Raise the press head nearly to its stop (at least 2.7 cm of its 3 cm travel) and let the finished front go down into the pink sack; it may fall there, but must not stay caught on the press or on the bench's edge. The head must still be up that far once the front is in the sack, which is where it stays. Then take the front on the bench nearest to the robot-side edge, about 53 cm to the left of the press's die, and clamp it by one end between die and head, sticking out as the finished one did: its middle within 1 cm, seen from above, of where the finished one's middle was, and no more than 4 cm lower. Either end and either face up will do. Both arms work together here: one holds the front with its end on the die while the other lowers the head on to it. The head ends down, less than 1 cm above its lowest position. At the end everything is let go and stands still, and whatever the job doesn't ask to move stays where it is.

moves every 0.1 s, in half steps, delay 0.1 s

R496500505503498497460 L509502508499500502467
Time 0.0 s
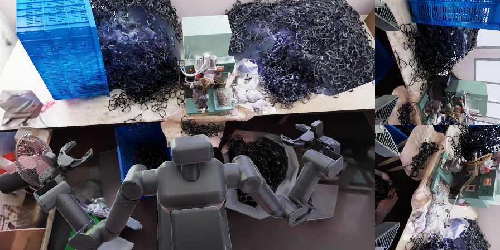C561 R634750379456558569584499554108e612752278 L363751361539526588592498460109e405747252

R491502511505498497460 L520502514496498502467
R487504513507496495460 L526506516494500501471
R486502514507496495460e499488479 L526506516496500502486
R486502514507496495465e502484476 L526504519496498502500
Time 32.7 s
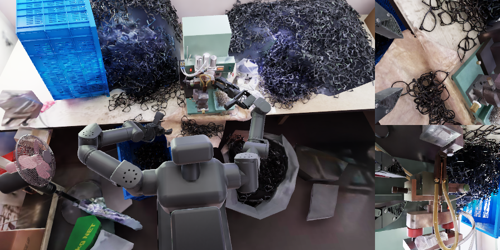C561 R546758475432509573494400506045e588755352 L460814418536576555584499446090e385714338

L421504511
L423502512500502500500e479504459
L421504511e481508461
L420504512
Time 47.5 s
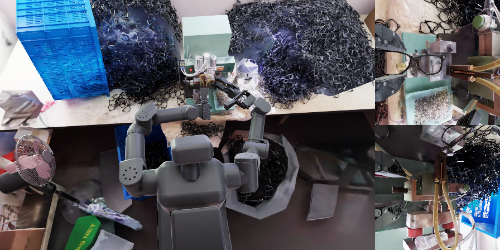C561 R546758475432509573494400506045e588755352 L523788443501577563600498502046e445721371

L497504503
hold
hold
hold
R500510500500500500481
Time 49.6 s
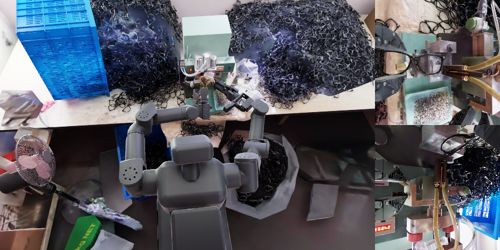C561 R546764475432506573496400505027e588755352 L523789443500577563600498502046e445721371

R501528498
R501528498
R501528498
R501528498
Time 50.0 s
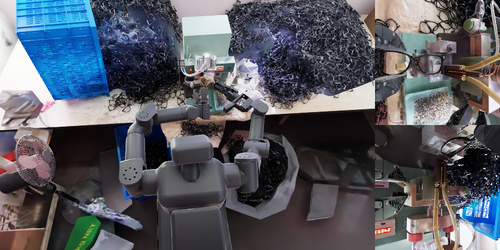C561 R546766475432506573496400505027e588755352 L523789443500577563600498502046e445721371

R501528498
R501528498
R501528498
R501524498
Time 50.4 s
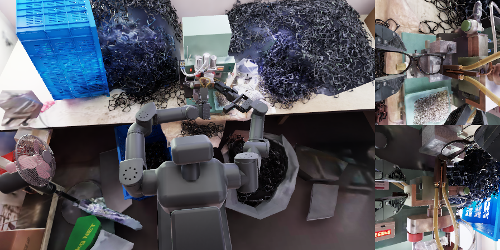C561 R546767475432506573496400505027e588755352 L523789443500577563600498502046e445721371

R501522498
R501520498
R501520498
R501520498
R501518498
R501516498
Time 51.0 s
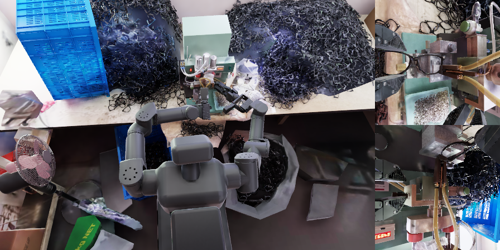C561 R546768475432507573495400505027e588754352 L523789443500578563600498502046e445721371

R501516498
R501514498
R501514498
R501514498
R501514498
R501514498
R501514498
R501514498
R501514498
R501502498498500499518
R501490498498500499518
R501486498498500499513
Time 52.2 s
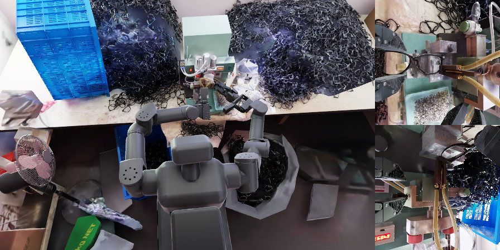C561 R546769475432509573494400507036e588755352 L523789443500578563600498502046e445721371

R500474500503500503505
R499468502
R499474502
R500478500
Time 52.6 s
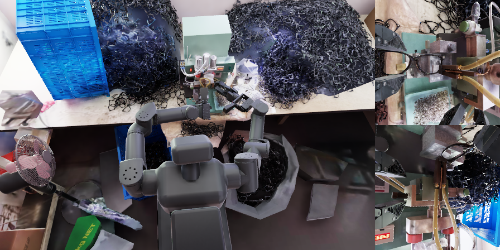C561 R546768475432511573493401508045e588755352 L523789443500578563600498502046e445721371

R500482500
R499484502
R499484502
R499484502
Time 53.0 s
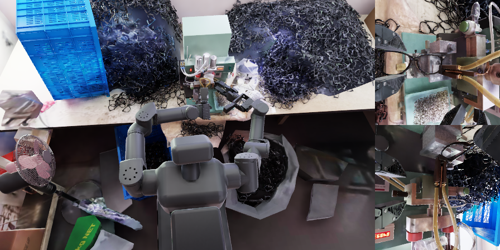C561 R546767475432510573493401507045e588755351 L523789443500578563600498502046e445721371

R502486501
R500490500
R500494500
hold
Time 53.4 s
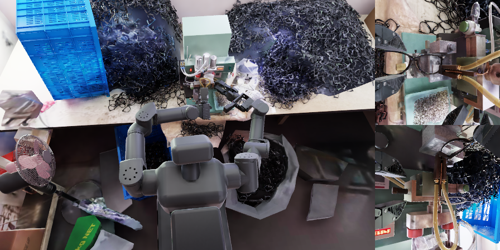C561 R546766475432509573494400506045e588755351 L523789443500577563600498502046e445721371

hold
hold
L500502500500500500521
L500502500500500500521
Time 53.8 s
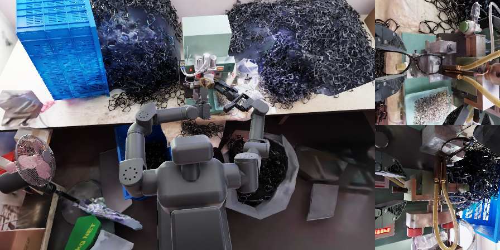C561 R546766475432509573494400506045e588755351 L523789443500577563600498502047e445721371

L500502500500500500517
L498502499500500500507
hold
hold
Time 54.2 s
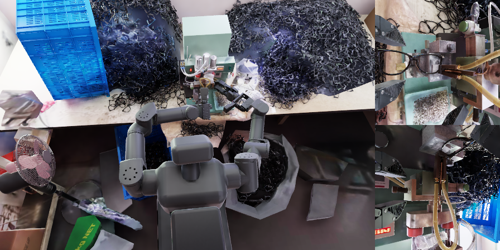C561 R546766475432509573494400506045e588755351 L523789443501577563600498502066e445721371

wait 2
R508500494 L499492492
R514498486 L500482484
R512500489 L502484488
R510500490 L502482491
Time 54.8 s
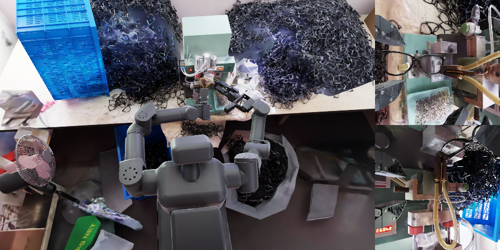C561 R548765473432508573494400506045e589756350 L523787442500577563600498501066e444721371

R509500489 L500480487
R513498487 L501476486
R512500489 L501478486
R512500489 L500482487
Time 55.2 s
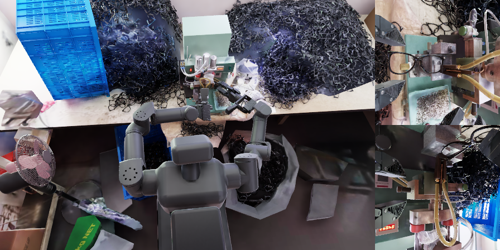C561 R550765471432508573494400506045e590757348 L523784439500577563600498502066e443720371

R510500490 L502484488
R508500494 L501488493
R507500495 L501488493e499480504
R505498494 L499488492e497476503
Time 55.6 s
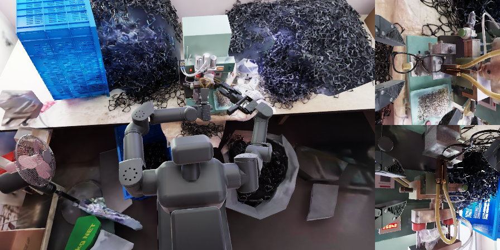C561 R551765470432508573494400506045e591757347 L523782437501577563600498502066e442719371

R505498494 L501486493
R505500494 L499488494
R505500494 L498490493
R505500497 L499490494
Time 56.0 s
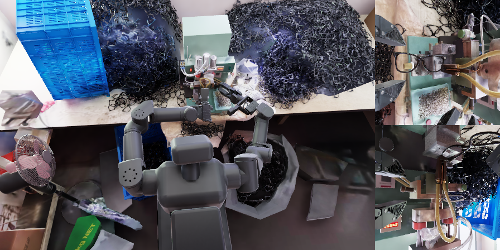C561 R552765469432508573494400506045e592758346 L523780435501577563600498501066e441716372

R505500497 L501492493
R504500495 L501492496e500478503
R504500495 L501492496e500476503
R504498495 L500488497
